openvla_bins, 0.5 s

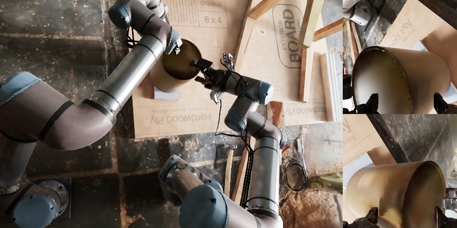R 89 -179 986, -75 -37 56, -31 -55 -78, 88. L -11 -260 975, 27 52 81, -76 -40 51, 87. Camera 1136, 28 -14 -95

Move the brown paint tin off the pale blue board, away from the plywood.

124 126 129 128 128 128 255 130 131 130 128 128 128 254
